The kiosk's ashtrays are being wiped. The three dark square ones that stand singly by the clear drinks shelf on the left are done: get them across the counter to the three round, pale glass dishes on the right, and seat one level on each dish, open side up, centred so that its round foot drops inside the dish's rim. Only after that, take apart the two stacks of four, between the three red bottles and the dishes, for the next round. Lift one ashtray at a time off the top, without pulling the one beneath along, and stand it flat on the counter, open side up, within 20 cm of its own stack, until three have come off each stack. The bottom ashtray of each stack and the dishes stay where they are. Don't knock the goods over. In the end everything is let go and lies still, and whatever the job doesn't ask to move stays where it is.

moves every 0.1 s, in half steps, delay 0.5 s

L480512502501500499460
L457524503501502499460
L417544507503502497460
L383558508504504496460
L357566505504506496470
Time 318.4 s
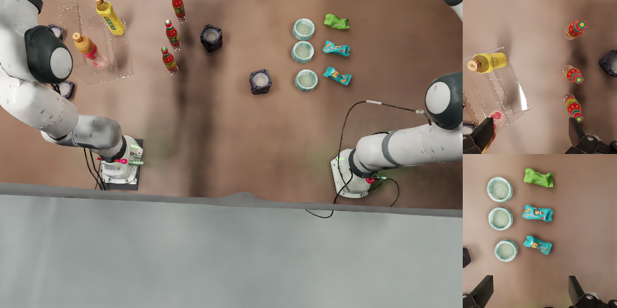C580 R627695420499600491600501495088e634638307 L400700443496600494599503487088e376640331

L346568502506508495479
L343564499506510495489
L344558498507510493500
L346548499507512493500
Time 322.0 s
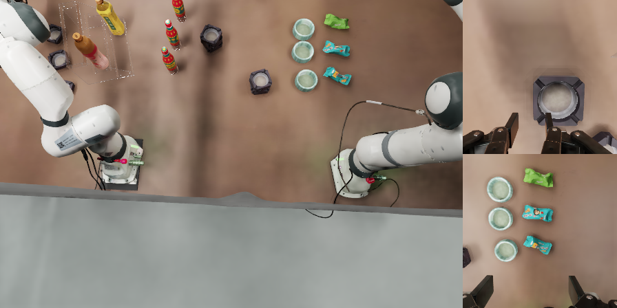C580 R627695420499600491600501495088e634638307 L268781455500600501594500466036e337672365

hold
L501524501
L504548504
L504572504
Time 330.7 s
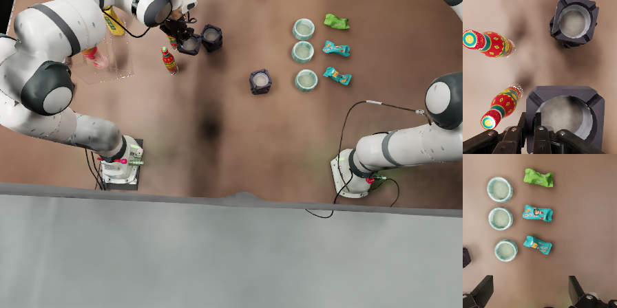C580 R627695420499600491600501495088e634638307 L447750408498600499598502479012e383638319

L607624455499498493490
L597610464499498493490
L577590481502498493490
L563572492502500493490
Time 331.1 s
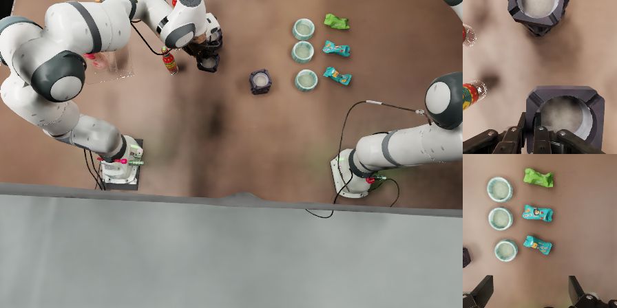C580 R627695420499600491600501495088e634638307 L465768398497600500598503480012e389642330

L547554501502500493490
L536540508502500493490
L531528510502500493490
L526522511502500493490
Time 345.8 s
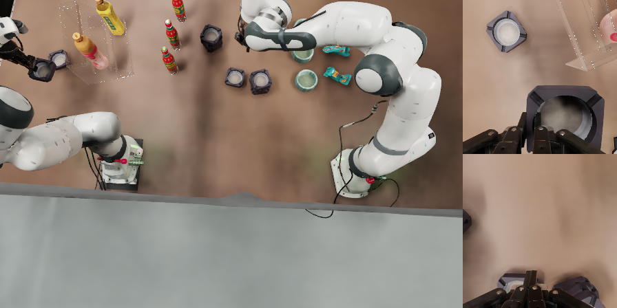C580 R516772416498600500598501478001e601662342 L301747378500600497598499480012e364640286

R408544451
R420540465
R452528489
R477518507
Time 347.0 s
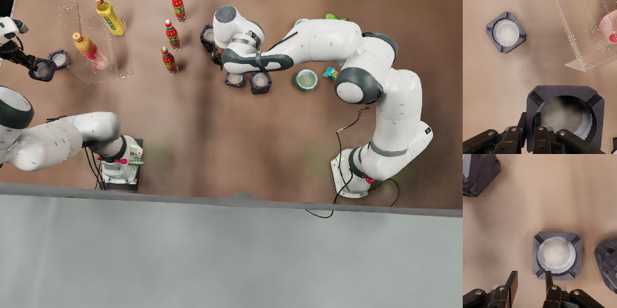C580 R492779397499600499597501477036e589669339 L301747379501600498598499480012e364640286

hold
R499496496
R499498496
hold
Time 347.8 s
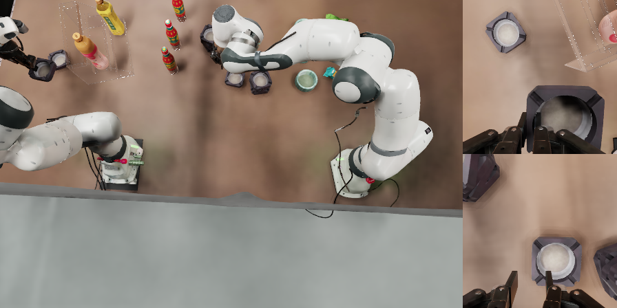C580 R492780399501600500597499478036e588671340 L301747379501600498598499480012e364640286

R501550499500502500500
R501576499
R500592500
R496586504
R497574506
R495554507504502504500
R494538508
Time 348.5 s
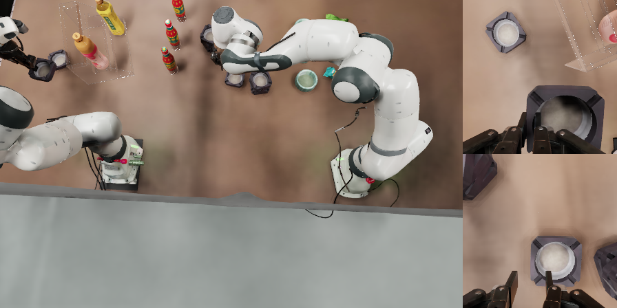C580 R493783398502600499597498477036e588672341 L301747379501600498598499480012e364640286

R493520507
R493510507
R494504508
R494502508
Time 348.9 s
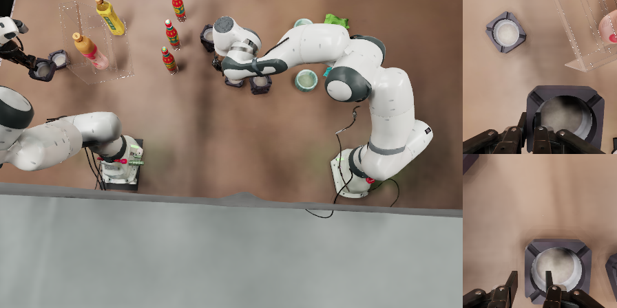C580 R493795397502600498597497477036e586677343 L301747379501600498598499480012e364640286

R495502510
R497502506
R499504501501500501465
R501504499500500500465
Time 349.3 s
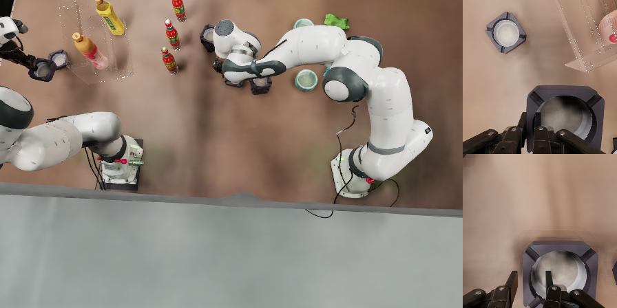C580 R493799397502600498597497476036e585679344 L301747379501600498598499480012e364640286

R503502497500500500467
R503502497500500500477
R504500496500500500486
R507500493500500500489
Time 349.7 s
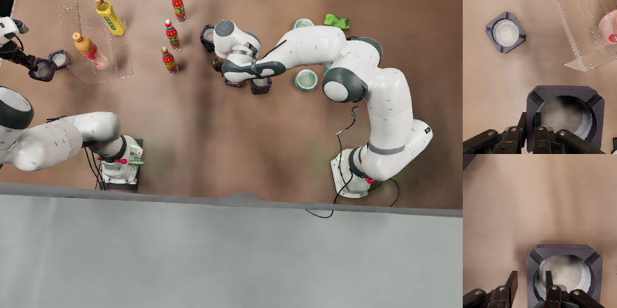C580 R492799398501600500597499476035e585679344 L301747379501600498598499480012e364640286

R512490489500500500489
R519478485499500499489
R519460485
R518440487
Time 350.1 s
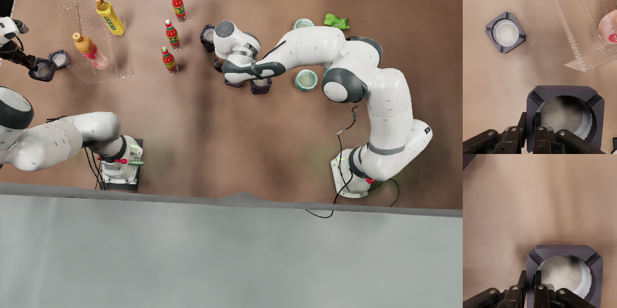C580 R492799398501600500597499476012e584679343 L301747379501600498598499480012e364640286

R512418492
R510404493
R513422488
R514446485494500497490
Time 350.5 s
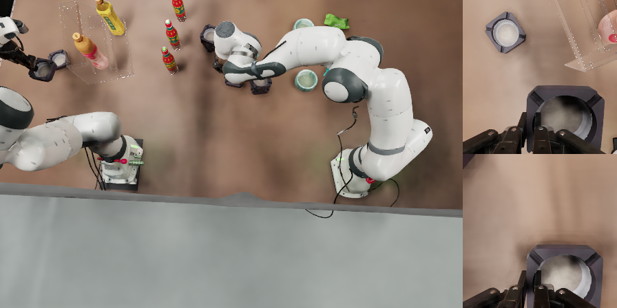C580 R493799398501600500597500476012e585678343 L301747379501600498598499480012e364640286

R514470482493500498490
R514486479492500497490
R514490479492500497490
R512488484493500498490
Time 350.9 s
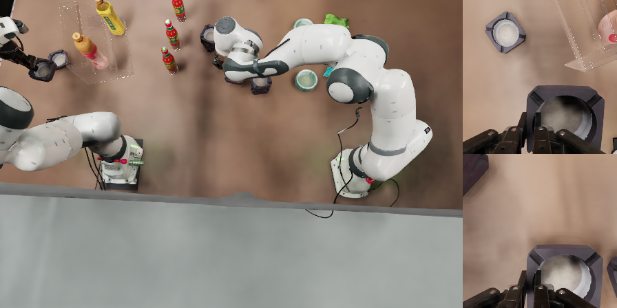C580 R493790399500600502597501476012e586674341 L301747379501600498598499480012e364640286

R509486486493500498490
R509486492
R506490495
R501496499
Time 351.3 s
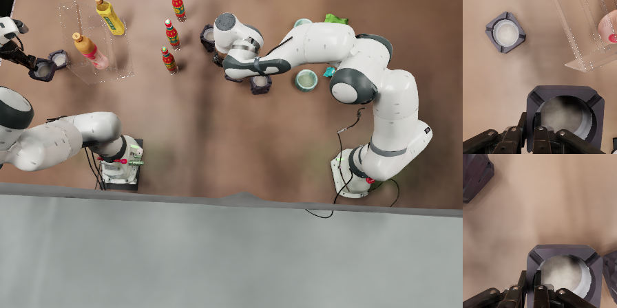C580 R493787399500600503597501476012e587672340 L301747379501600498598499480012e364640286

hold
R500504500
R499504501
R499504501
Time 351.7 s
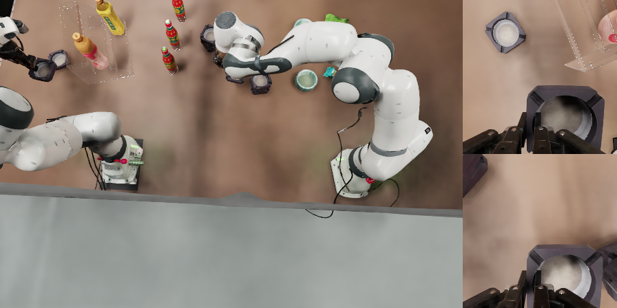C580 R494785397501600500597499475012e588671340 L301747379501600498598499480012e364640286

R497502503
R497502503
R497502503
R497502503
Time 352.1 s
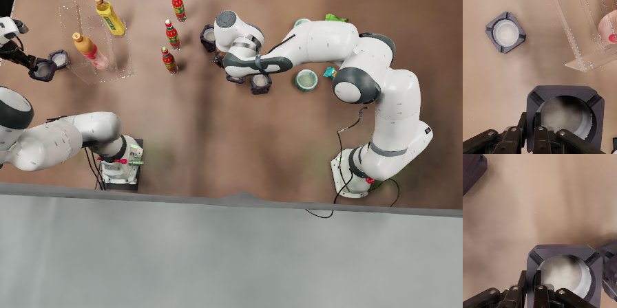C580 R494785397501600499597499476012e588671340 L301747379501600498598499480012e364640286

R497502503
R504478507 L524498497
R509452513 L548496494
R542430538 L597494488503500500490
R573414558 L635490483
R612424582 L667490476
R641442597 L681492471
R658470600 L687498472
R662490599 L690504472
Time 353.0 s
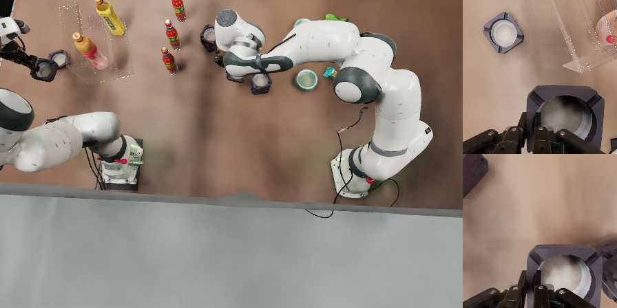C580 R495783398501600499597499476012e590669340 L304747379501600498598498481012e365640284

R658504597 L687510474504500502490
R652510597 L685516476
R643512600 L681524477
R641514602 L678530480
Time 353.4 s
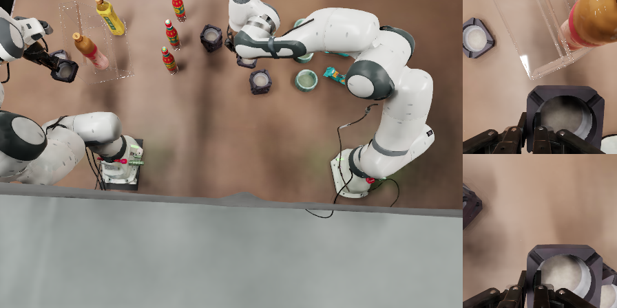C580 R509772412500600500597500476012e597664341 L326746377501600498598499481012e369645272

R639516606 L674536484
R636518609 L672540491
R629524610 L671548499
R621528614 L671554505
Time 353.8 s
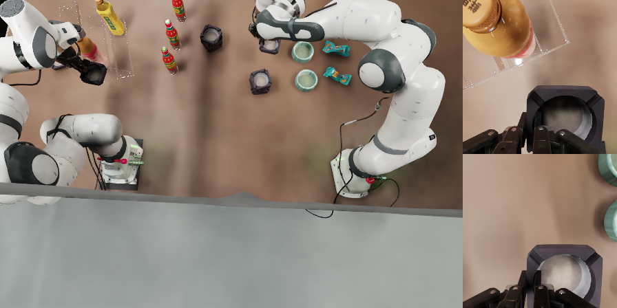C580 R535773428502600498597498475012e607662344 L355748375501600500598499480012e370652260

R598530606 L671562510
R578532599 L673566513
R540526571 L676568519
R510518547 L683568524
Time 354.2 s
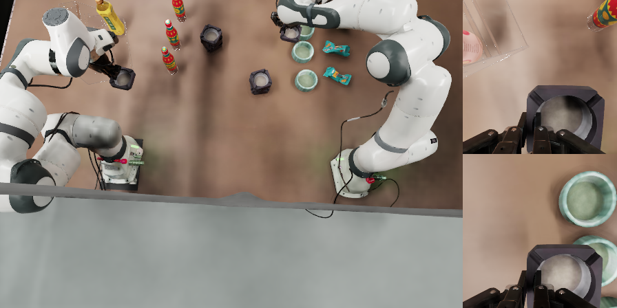C580 R559774443502600498597497475012e614662348 L382753372501600500598499480012e366654258

R489510529 L688568530493500501490
R482506522 L694572530492500500490
R484504518 L697576533492500500490
R486504518 L698578534490500498490
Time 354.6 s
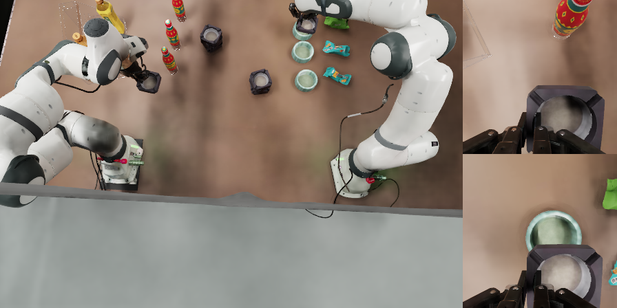C580 R577778455502600498597498475012e619665353 L406760372501600503598500480012e364648268

R489506515 L695580543490500498490
R495506512 L694582551492498497490
R500504508 L688588557492498497490
R504502504 L685592559490498495490
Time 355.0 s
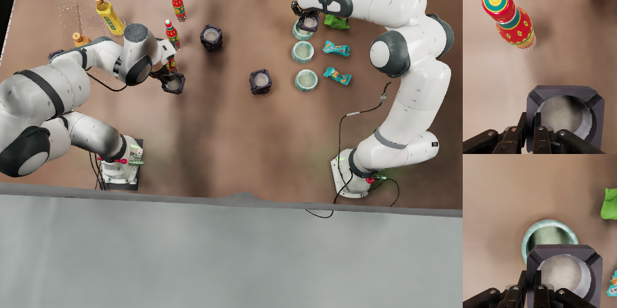C580 R578779458501600498597499476012e620668355 L430767375500600504598501480012e373639288

R504500502 L664596554490498495490
R504498499 L646596546490498495490
R501498499 L609592534492498497490
R500498497 L581586527494500497490
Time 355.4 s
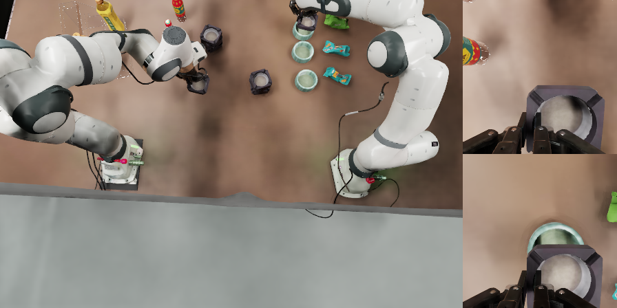C580 R577779460500600499597499476012e619669356 L455775379498600505598503480012e385638313

R500498497 L553572520
R502498496 L536560516
R503498497 L526546511
R503498497 L521538508
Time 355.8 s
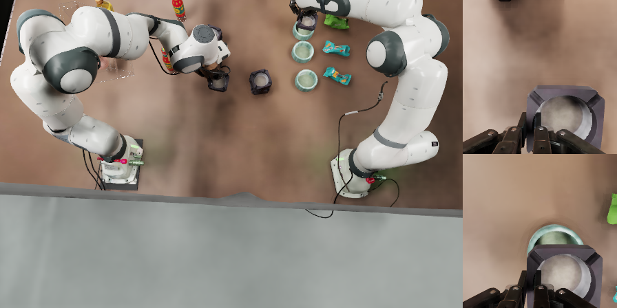C580 R577780461501600499597499476012e619670356 L473784385499600503598502480012e394645335

R503498497 L519528507
R503498497 L518522505
R502498496 L518516505
R502498496 L518514505
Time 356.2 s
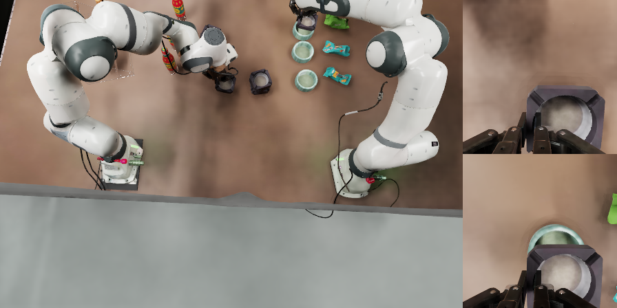C580 R577780461501600499597499476012e619670356 L481794388499600501598501481012e401653346

R502498496 L518514505
R502498496 L514514504
R502498496 L510512502
R502498496 L504508502
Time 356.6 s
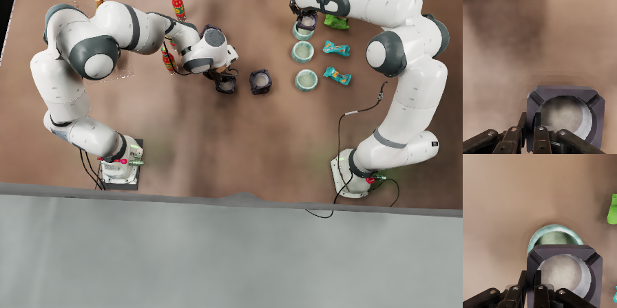C580 R577780461501600499597499476012e619670356 L481797388499600501598501481012e402654348

R502498496
hold
L500496500
L499496499
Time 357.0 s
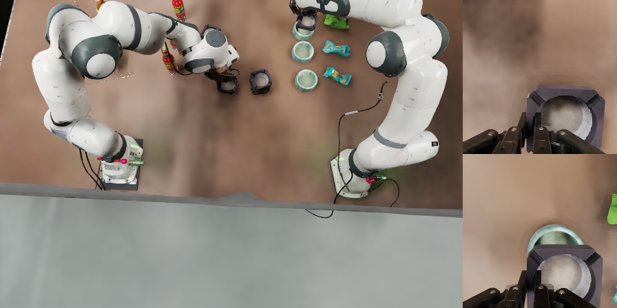C580 R577780461501600499597499476012e619670356 L483798389500600501598500480012e403655349

L499496499
L497498500
L497498500
L497498500
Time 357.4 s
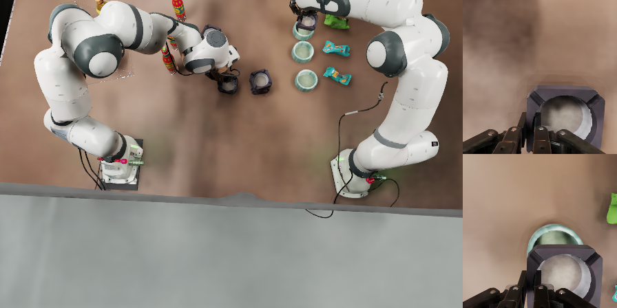C580 R577779460501600499597499476012e619669356 L484799389500600501598500480012e403656350

L497498500
L497498500
R500522518 L497496500500500500524
R500544535 L497496500500500500524
R501564537 L490484495500500500523
R497578538 L485470489500500500514
R495574534 L483440491499500501505
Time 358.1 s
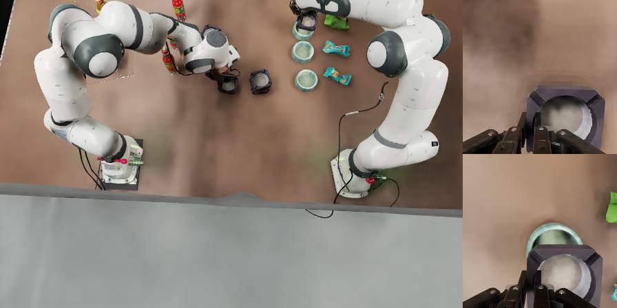C580 R577779460501600499597499476012e619669356 L484799389500600501598500480012e403656350

R493564528 L481412488
R493548522 L471372494
R496536517 L460344504497500503500
R496524517 L434332516
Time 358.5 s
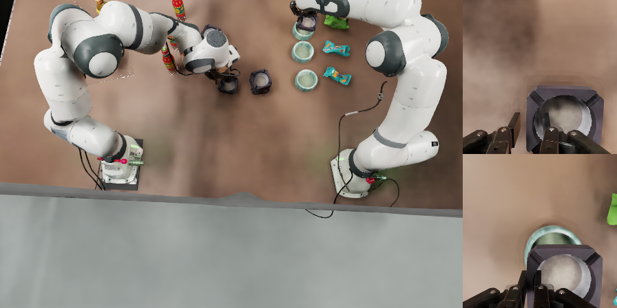C580 R578783461501600499597499475012e619671357 L484799389501600501598500480033e403655349

R496516517 L414332527497500503500
R495512515 L385352534497498503500
R495512515 L364374537
R496512514 L346402539496496504500
